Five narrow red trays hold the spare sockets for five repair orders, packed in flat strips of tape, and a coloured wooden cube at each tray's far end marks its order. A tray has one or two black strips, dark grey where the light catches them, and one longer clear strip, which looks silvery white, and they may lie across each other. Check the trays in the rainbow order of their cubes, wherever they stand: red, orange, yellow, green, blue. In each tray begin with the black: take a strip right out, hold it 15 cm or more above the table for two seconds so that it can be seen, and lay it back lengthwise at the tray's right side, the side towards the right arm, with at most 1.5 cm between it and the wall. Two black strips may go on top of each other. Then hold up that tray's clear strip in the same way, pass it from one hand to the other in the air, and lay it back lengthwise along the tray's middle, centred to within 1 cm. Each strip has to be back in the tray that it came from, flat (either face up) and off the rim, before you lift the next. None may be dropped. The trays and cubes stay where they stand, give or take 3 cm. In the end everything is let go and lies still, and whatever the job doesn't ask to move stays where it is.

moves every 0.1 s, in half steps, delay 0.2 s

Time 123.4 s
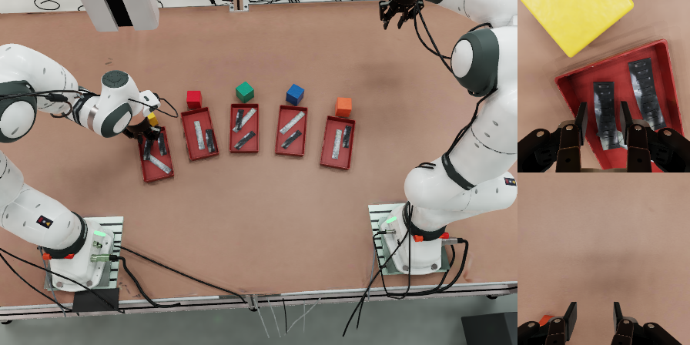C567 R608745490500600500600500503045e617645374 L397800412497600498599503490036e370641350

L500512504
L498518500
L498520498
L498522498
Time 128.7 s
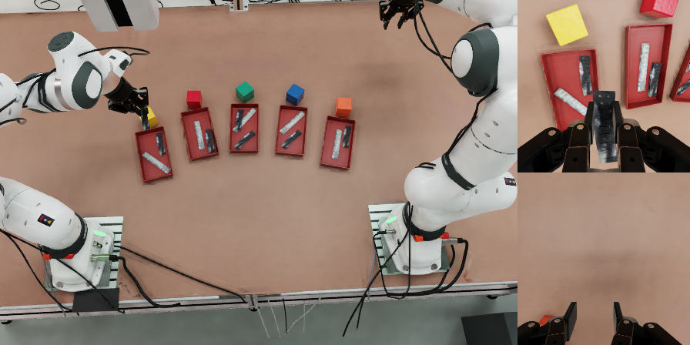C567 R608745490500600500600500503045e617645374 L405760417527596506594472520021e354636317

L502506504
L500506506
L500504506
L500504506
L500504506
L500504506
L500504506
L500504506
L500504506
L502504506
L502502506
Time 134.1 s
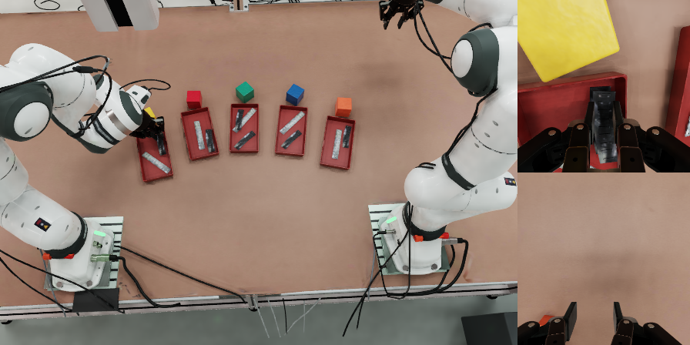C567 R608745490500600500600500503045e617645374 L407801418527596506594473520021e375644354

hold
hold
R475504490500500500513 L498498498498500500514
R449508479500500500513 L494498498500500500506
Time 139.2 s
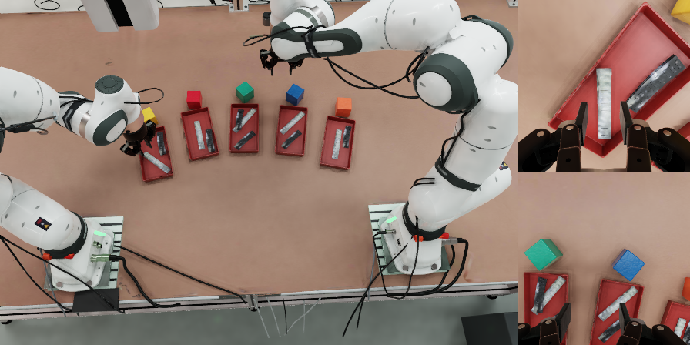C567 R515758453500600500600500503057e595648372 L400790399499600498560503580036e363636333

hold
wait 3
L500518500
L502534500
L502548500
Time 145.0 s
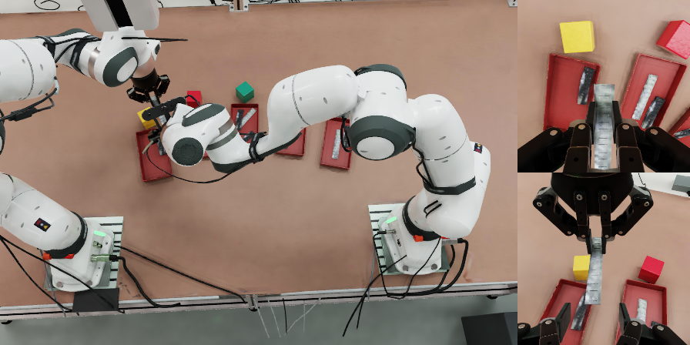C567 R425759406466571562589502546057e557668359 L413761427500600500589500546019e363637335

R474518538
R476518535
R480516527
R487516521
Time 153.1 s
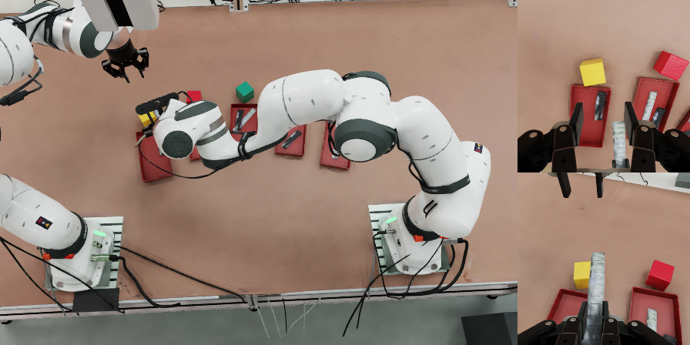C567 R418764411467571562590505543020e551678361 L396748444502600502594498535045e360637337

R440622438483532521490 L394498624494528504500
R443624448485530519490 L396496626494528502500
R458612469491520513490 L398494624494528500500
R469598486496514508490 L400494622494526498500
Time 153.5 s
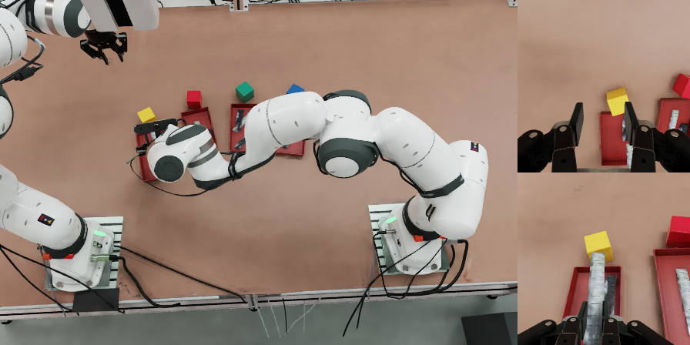C567 R411780399467573559594519529020e544690357 L378747459499600502598500521045e361639346

R480576501500508504490 L415494609494522496500
R486558507500506502490 L430496594494520496500
R489540509 L462498566494512496500
R492530507 L486500539494506496500
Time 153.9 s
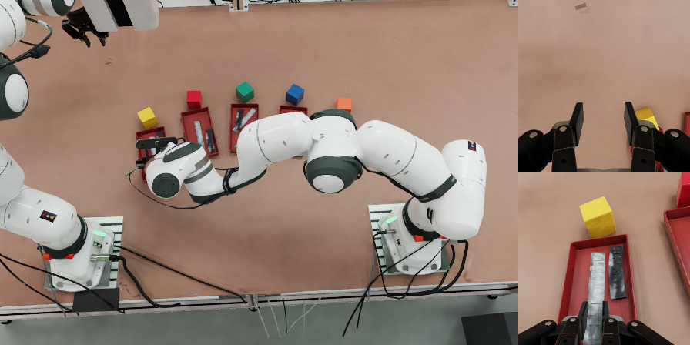C567 R407796395468574559595523523020e540703354 L362745475498600502600502508045e362643357

R494518506 L503500522494502494500
R496510504 L509498511494502494500
R496506502 L508496506497502492500
R498504502 L508496506497500492500
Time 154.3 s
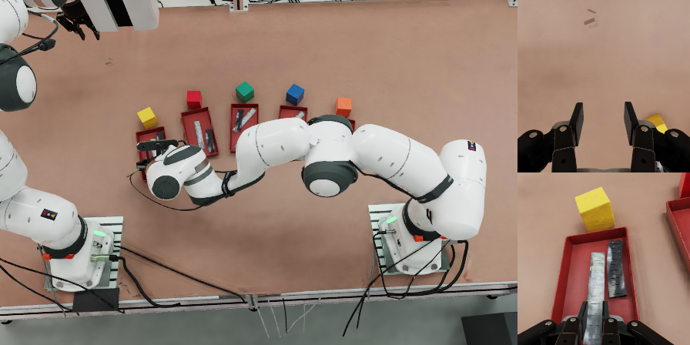C567 R407800396468574559595523522020e539708354 L358746481497600502600503504045e362646363

R498504502 L504498506496500494500
R500506502 L500502506
R500506502 L500504506
R500504500 L500504504
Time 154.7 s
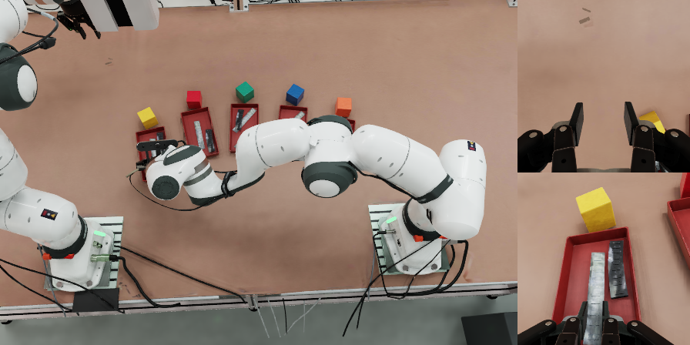C567 R406800396468574559595524522020e539709354 L359745481500600500600500503045e362647364

hold
hold
L502498496
L500496496
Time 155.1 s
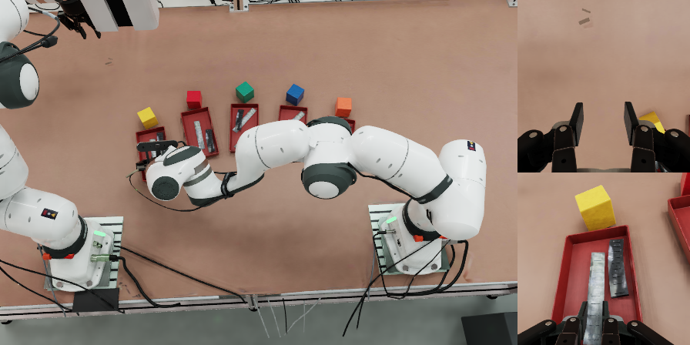C567 R406801396468574559595524521020e539710353 L359746482500600499600500503045e362648365

L500496496
L500496496
L500496496
L500498496
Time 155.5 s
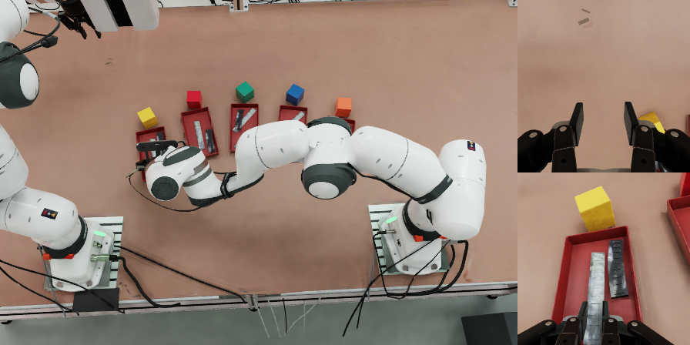C567 R406800396468574560595524521020e539710353 L359746482500600499600500503045e362648365

L500498496
L500498496
L500498496
L500498496
L500498496
L500498496
L500498496
L500498496
L500498496
L500500496
hold
L500502496
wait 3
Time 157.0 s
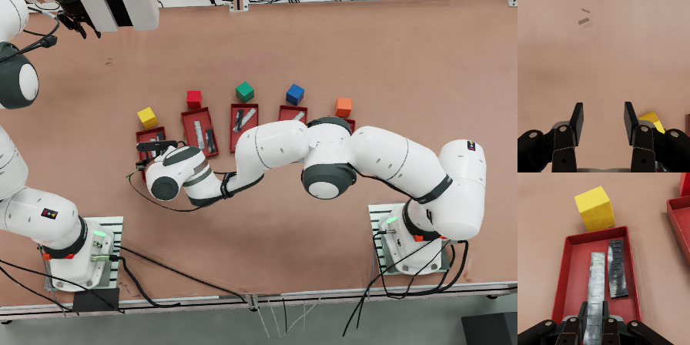C567 R406800396468574560595524521020e539710353 L359745482500600499600500503045e362647365

hold
hold
hold
R500500500500500500514
R498500500500500500506
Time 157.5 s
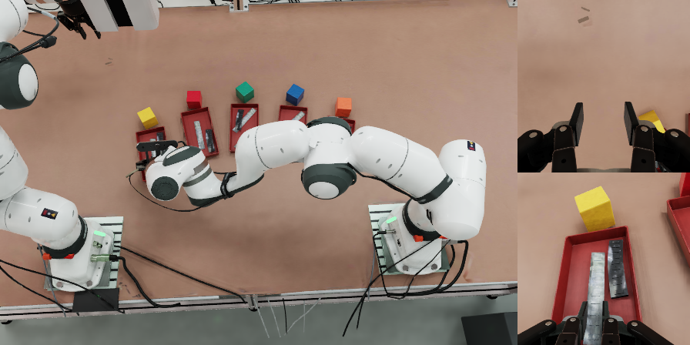C567 R406800396468574560595524521020e539710353 L359745481500600499600500503045e362647365

R498500500500500500506
hold
R498480500
R498460500
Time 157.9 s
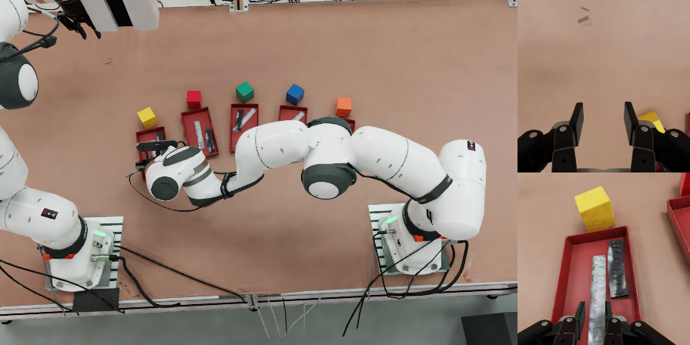C567 R406800396468574560595524521025e539710353 L359745481501600499600500503045e362647365

R504420500492508499500
R508388501482518499500
R552394509472528496500
R591412522466534496500
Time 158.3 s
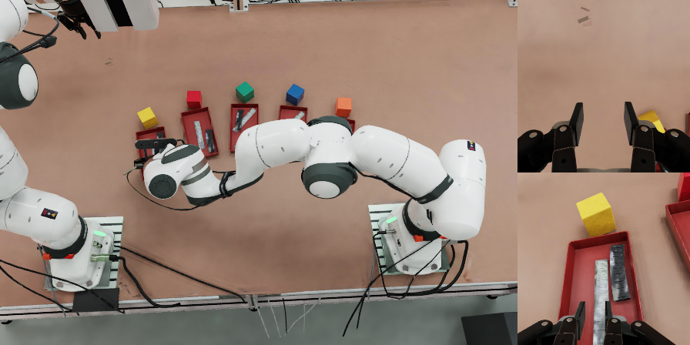C567 R406796396470575559595525517025e539707354 L359745481501600499600500503045e362647365

R630450534464536496512
R658482540462538496512
R674498539462540496511
R676500531462542498500
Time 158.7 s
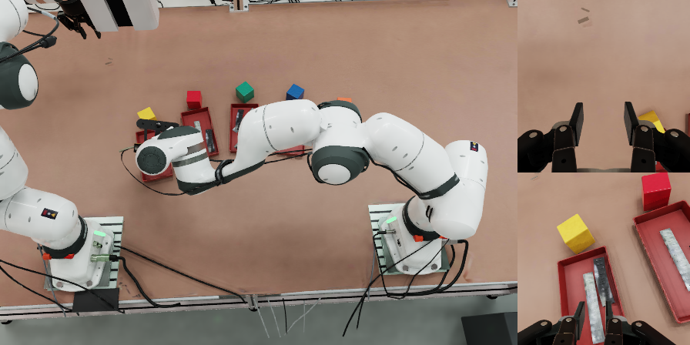C567 R415783400480584551597525497032e543694357 L359745481501600499600500503045e362647365

R673498525462542500500
R667494523462542502500
R665492522464542504500
R663490524464542504500
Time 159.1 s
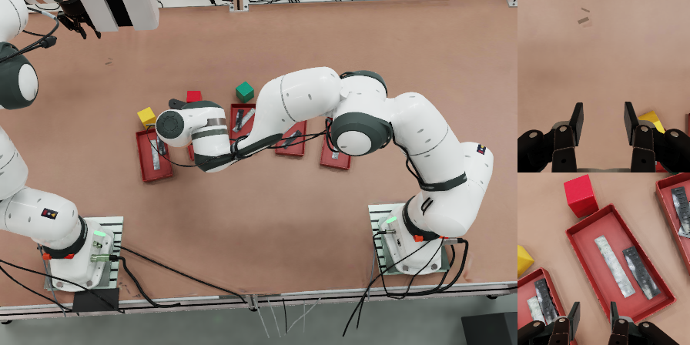C567 R438784407493593536594518472037e554678367 L359745481500600500600500503045e362647365

R661492524464542504500
R659492524466542504500
R643506523468538504500
R629520520470534504500
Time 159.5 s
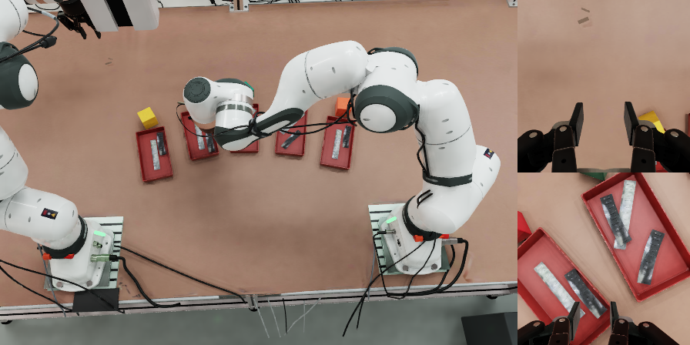C567 R461785412501598518585508448037e566667373 L359745481500600500600500503045e362647365

R593528512478526505500
R564530506484520505500
R530518500492510505500
R508504495496504506500
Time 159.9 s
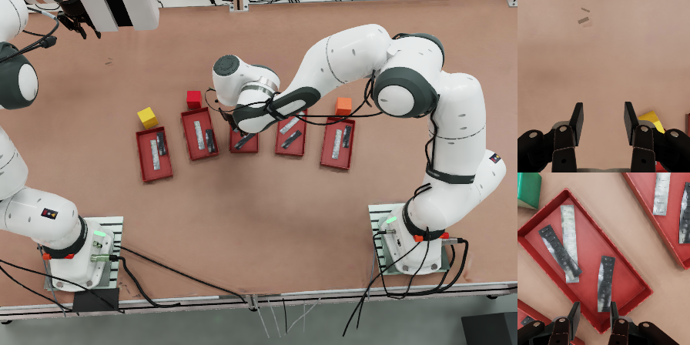C567 R481789416504600502574498433037e575662377 L359745481500600500600500503045e362647365

R494494496499500508500
R490490497499500508500
R492490499501500508500
R494490502502500506500
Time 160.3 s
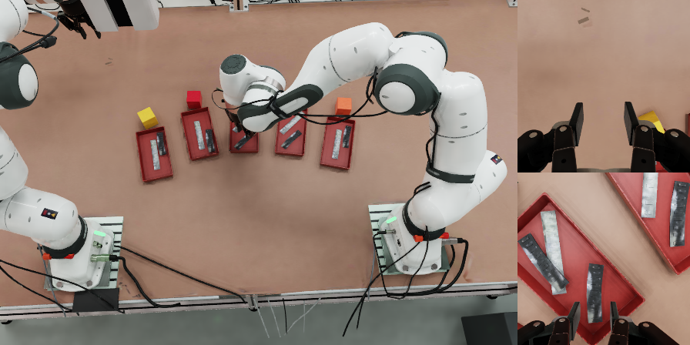C567 R484791415504600498572496430037e576662378 L359745481500600500600500503045e362647365

R498492502
R502492502
R504494502
R504496502
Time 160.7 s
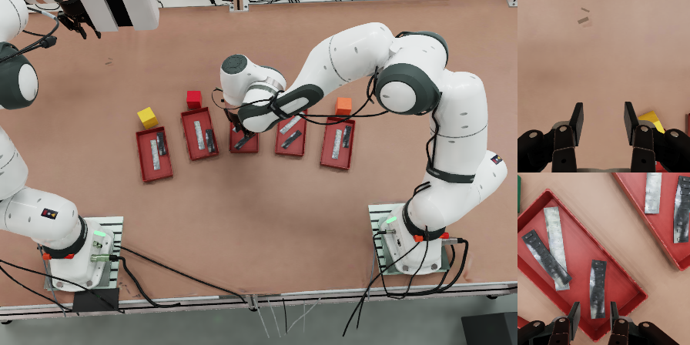C567 R483791415502600499572498430037e577662378 L359745481500600500600500503045e362647365

R502498500
hold
hold
hold
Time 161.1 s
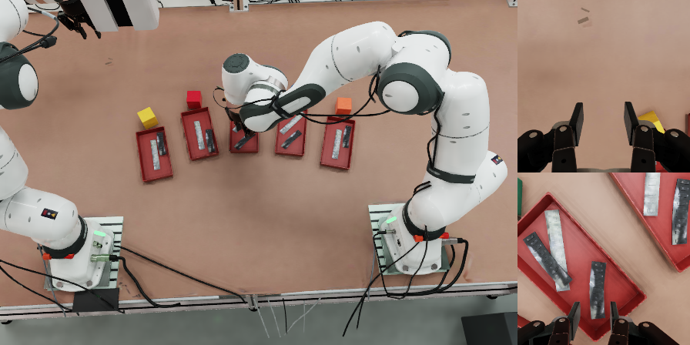C567 R483790415502600499571498430037e578661378 L359745481500600500600500503045e362647365

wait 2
R498518502
R496534502
R496550502
R494560506
R492564507
R489560509
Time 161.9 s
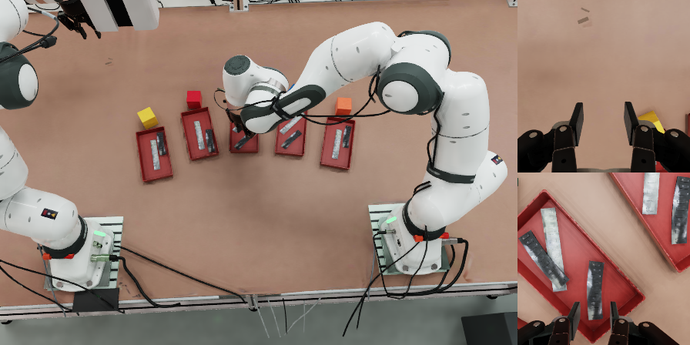C567 R484792415501600499572498430037e577661379 L359745481500600500600500503045e362647365

R489552509
R487540511
R487530511
R489524511
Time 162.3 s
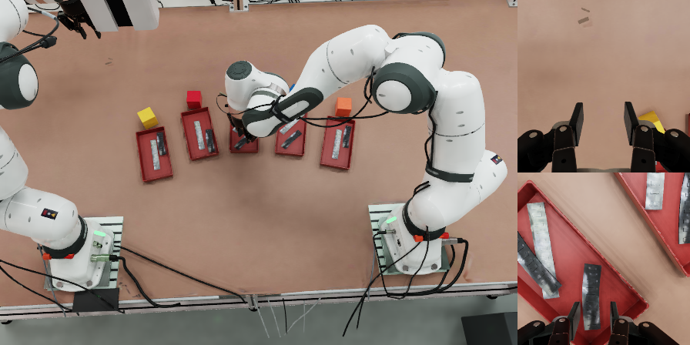C567 R484798414501600497571497430037e576664380 L359745481500600500600500503045e362647365

R489522513
R489520513
R489520513
R489520511
R487526513
R485530511
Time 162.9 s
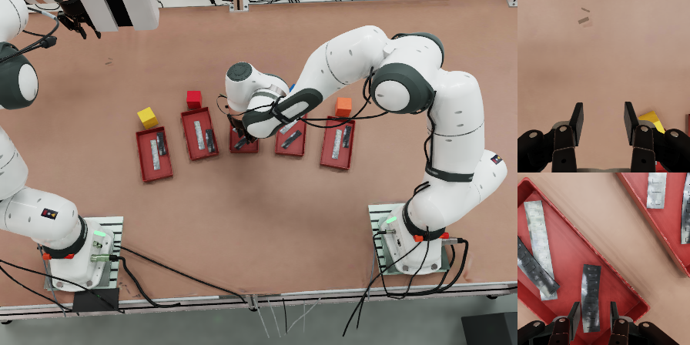C567 R484799414501600497572497430037e575665381 L359745481500600500600500503045e362647365

R488530507
R490528505
R492520507
R492512507
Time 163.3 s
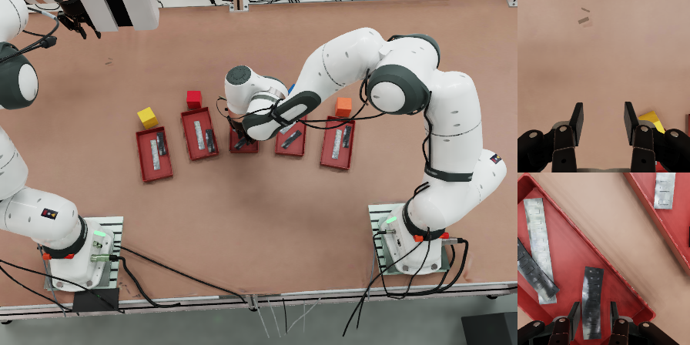C567 R484802414501600498573498431037e574666381 L359745481500600500600500503045e362647365

R492506507
R492504507
R492504507
R492504505
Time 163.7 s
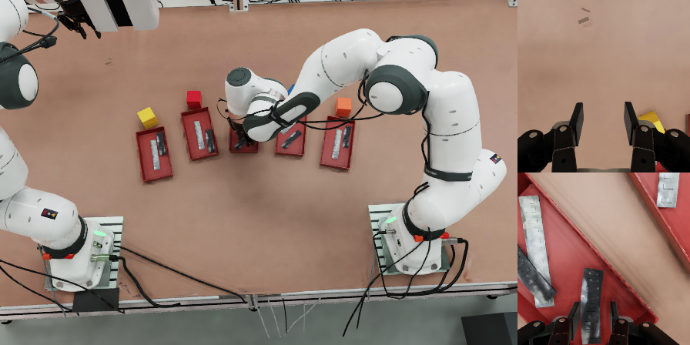C567 R484804415501600498573498431037e573667382 L359745481500600500600500503045e362647365

R494504504
R498504502
hold
R504502500
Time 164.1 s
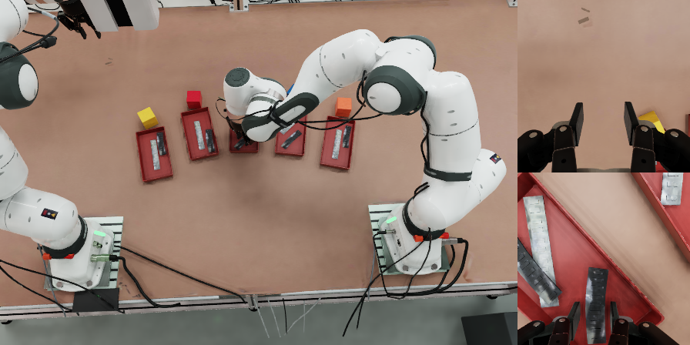C567 R483804415501600499572499430037e573668382 L359745481500600500600500503045e362647365

R506502498
R506502498
R506502498
R506502498
R506502498
R506502498
R506502498
R504502498
R504502498498500500463
R504502498498500500463
R504502498498500500464
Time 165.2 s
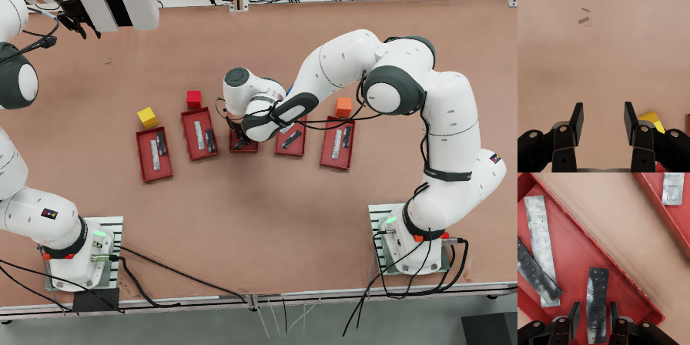C567 R483804416501600499572499430036e573668382 L359745481500600500600500503045e362647365

R504504496498500500478
R504504496498500500478
R504504496498500500478
R504504496
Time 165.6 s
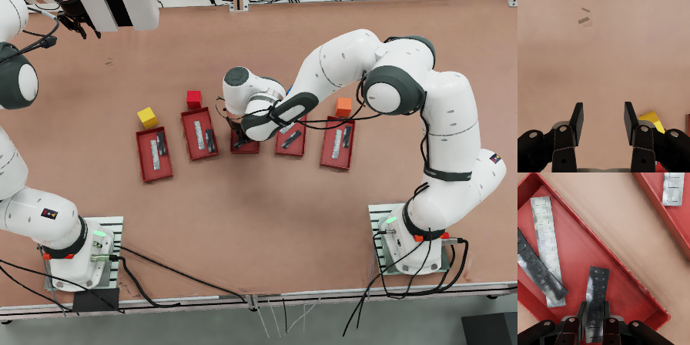C567 R483804416501600499571499430021e573668382 L359745481500600500600500503045e362647365

R504504496
R504504496
R504504496
R504504496
R504504496
R504504496
R504504496
R504484496
R504464496
R506436496496488496490
R506410496494474494490
R504386498495460492490
R502372502493452492490
R502370500491448491490
